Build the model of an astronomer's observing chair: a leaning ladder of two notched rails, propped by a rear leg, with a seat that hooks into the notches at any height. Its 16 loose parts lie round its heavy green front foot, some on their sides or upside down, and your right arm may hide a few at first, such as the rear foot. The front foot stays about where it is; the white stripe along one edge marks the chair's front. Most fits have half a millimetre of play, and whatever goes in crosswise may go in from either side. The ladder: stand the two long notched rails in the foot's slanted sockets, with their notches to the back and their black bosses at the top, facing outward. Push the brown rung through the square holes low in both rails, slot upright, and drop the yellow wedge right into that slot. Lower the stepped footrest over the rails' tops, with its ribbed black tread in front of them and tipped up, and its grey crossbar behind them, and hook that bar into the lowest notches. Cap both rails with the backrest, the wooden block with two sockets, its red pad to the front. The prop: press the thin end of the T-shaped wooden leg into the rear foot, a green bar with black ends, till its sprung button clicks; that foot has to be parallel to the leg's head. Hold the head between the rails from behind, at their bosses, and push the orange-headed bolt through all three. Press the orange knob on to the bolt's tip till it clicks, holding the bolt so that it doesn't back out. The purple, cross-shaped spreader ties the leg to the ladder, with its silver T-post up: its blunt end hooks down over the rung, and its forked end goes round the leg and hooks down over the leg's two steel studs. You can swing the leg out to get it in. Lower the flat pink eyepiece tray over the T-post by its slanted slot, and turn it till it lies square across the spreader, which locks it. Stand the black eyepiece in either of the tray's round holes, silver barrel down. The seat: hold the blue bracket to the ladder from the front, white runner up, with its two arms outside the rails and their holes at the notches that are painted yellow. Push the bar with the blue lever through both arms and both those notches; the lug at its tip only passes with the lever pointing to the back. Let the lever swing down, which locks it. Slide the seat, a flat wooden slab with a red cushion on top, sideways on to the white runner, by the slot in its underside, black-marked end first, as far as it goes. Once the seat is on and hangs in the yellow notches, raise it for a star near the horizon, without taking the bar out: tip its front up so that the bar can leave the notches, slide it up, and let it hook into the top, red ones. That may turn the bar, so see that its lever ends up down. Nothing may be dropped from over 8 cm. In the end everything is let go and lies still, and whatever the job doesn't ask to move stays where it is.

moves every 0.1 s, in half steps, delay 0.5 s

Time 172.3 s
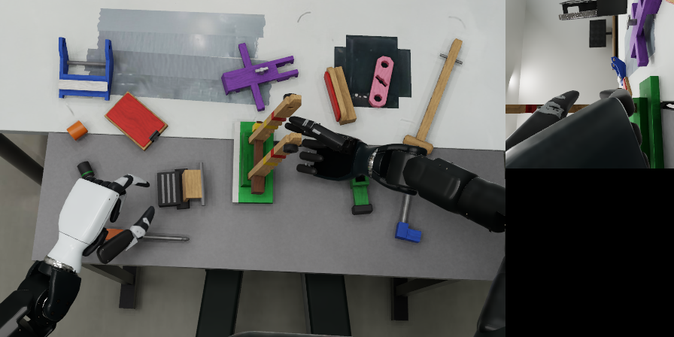C574 R513762344415486551488599507024e596716286 L454755308590532531485457589032e382738223

R488490503506496498500
R496496504
hold
hold
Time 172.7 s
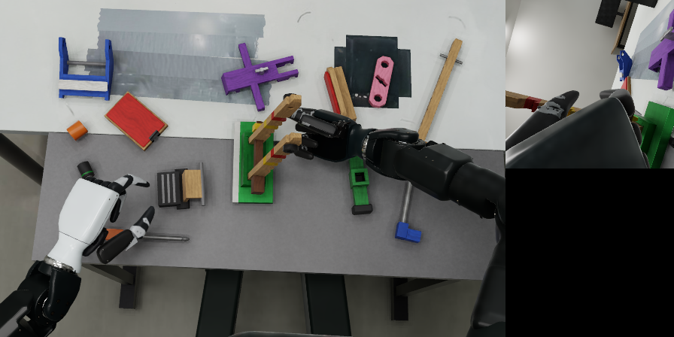C574 R508758347408485535497595532024e592712290 L454755308590532531485457589032e382738223

hold
hold
hold
hold
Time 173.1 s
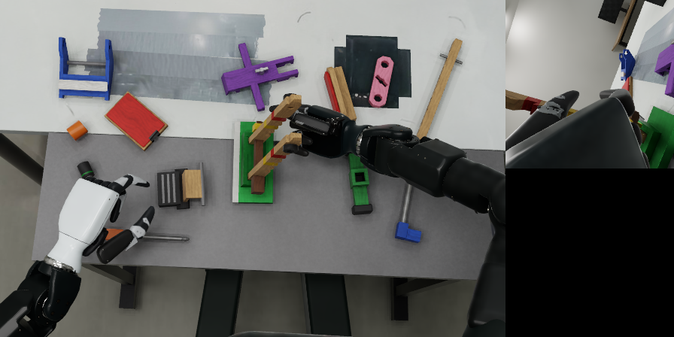C574 R506757348407485532497593536024e589710291 L454755308590532531485457589032e382738223

hold
R500500498500500500478
R500500498500500500478
R498512496498500500494
R496524494498500500505
R494530492
R493530490498500502505
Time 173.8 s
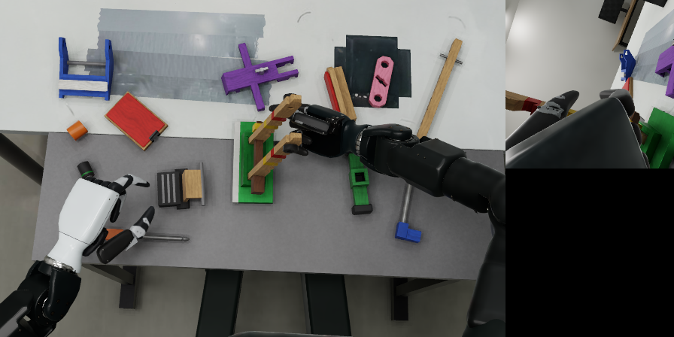C574 R506757348407485533497593536021e589710292 L454755308590532531485457589032e382738223

R494520492498500502505
R493516490
R495514488
R497514488
